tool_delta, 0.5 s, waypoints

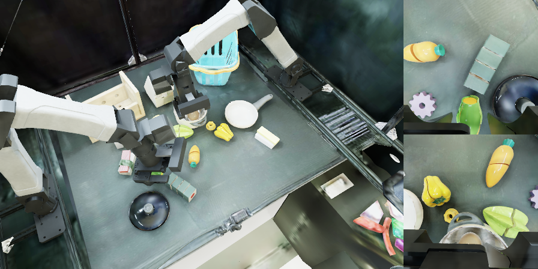R -37 754 608, 23 93 -28, -93 13 -34, 55. L -159 751 375, 26 96 -4, -15 0 -99, 66. Camera 781, 0 82 57, 100 0 0

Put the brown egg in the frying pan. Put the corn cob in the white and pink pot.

R501499496500500500476 L502500501500500500469
